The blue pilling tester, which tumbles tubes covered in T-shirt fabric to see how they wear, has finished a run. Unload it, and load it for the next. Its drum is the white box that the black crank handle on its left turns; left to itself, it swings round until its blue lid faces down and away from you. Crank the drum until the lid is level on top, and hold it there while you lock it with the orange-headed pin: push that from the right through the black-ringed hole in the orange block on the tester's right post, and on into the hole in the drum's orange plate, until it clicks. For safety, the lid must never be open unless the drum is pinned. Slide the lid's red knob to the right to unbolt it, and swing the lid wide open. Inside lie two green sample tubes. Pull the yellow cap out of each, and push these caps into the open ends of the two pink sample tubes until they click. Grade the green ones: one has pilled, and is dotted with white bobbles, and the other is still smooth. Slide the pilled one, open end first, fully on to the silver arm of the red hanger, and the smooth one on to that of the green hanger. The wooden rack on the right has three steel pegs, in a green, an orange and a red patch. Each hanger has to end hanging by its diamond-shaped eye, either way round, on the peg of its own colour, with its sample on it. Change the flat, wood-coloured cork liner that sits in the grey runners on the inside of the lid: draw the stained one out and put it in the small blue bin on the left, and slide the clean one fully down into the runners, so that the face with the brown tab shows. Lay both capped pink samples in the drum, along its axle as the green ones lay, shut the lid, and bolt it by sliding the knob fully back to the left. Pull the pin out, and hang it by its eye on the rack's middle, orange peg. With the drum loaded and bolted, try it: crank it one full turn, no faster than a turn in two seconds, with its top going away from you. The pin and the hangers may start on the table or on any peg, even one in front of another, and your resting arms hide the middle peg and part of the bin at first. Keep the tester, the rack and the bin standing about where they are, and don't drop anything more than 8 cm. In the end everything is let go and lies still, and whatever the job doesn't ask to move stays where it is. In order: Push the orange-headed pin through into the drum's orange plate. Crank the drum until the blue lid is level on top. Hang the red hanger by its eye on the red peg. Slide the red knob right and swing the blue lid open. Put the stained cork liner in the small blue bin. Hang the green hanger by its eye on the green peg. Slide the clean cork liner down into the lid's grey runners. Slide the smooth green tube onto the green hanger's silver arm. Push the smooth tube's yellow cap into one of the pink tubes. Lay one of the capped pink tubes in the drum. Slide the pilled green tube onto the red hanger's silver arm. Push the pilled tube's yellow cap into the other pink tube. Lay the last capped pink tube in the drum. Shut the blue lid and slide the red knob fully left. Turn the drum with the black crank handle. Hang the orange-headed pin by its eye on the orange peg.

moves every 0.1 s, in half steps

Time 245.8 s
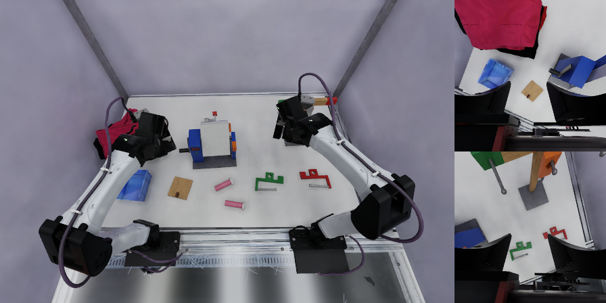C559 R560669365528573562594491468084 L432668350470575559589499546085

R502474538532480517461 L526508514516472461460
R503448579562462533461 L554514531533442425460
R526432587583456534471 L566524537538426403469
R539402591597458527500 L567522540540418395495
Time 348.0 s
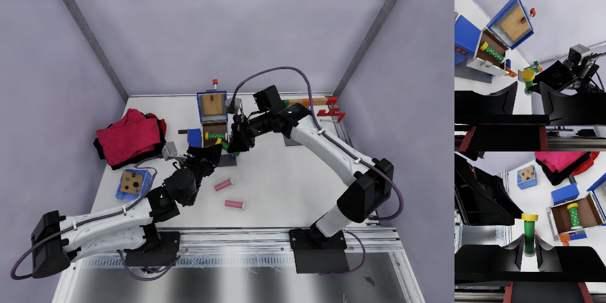C559 R498654342414551495512530595022 L488648341523507597545411496052

L514494531503506495500
L511492523503506495500
L509492518502504496500
L506496516
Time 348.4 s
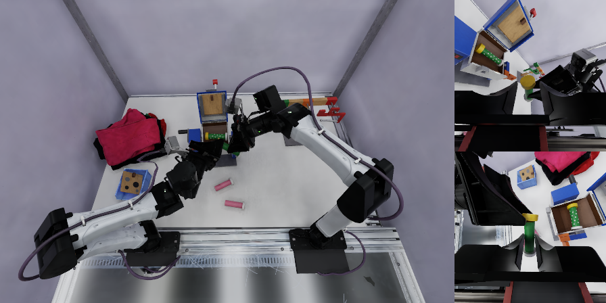C559 R498654342414551495512530595022 L489649345524507597543410496052

L504498515501500498500
L502500514
L501500516500498500500
L501498512
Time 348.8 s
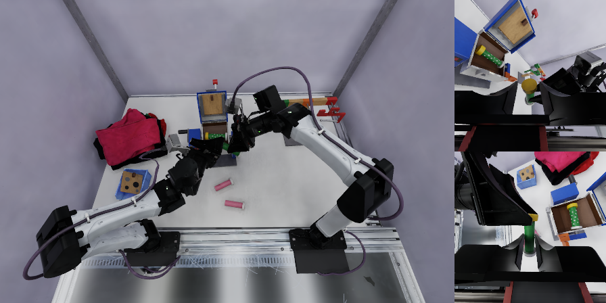C559 R498654342414551495512529595022 L489650348523508597544410497052

L501494507
L501494503
L502496501
hold
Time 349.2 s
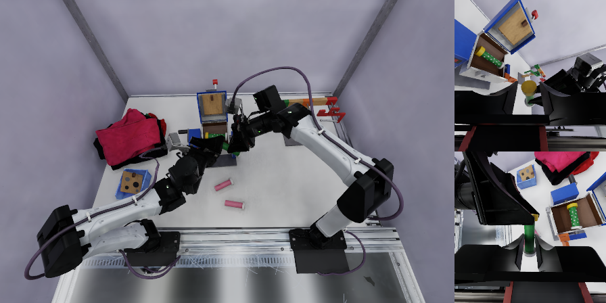C559 R498654342414551495512529595022 L489649348523508597544410497052

hold
hold
hold
hold
hold
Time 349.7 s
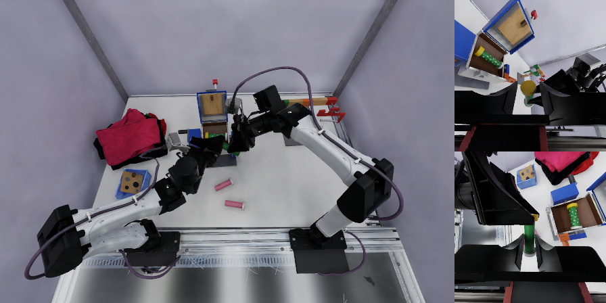C559 R498654342414551495512529595022 L489649349523507597543410497052

hold
hold
L500500500500500500460
L500500500500500500460
L501500498500500500460
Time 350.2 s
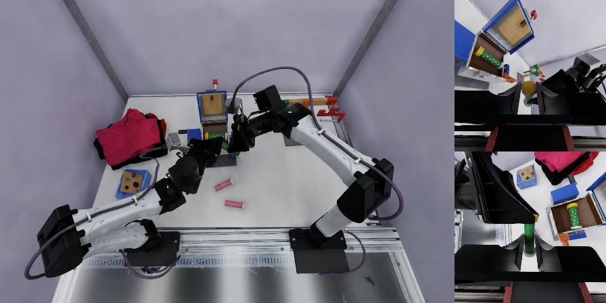C559 R498654342414551495512529595022 L489649349523507597543410496033

L500500500500500500468
L500500500500500500468
L500500500500500500468
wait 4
R506508496497502497490 L492494503503496499490
R514516493494502495490 L484488506503494497490
R519522491493502492490 L476482509504492495490
R524528491491504491490 L471478511504490495490
